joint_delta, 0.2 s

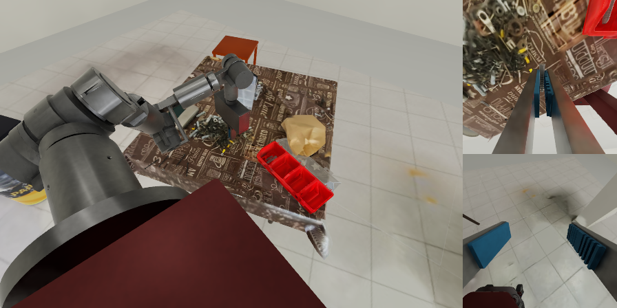R joints 115 -87 71 76 -6 -54 -157, 519 -381 92, 73 -2 -68, -2 -100 0, 74. L joints -111 -59 104 -92 -35 104 -12, 379 522 113, 1 -1 -100, -2 -100 1, 5. Torso joints 222. Base. Head 52 53. Camera 27 64 747, 37 48 -79, 80 -61 0

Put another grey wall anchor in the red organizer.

L433439561566532492469495 B500500500 E500500
